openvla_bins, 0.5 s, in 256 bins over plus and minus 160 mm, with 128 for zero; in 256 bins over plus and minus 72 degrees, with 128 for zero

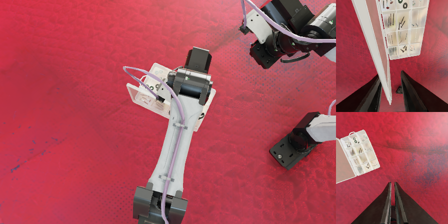R 235 -161 756, -22 -2 98, 74 -66 15, 7. L 60 -4 794, 7 21 98, 53 -84 14, 35. Camera 923, 0 -29 -96

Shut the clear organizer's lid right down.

128 128 128 128 128 128 16 130 122 131 131 126 126 102
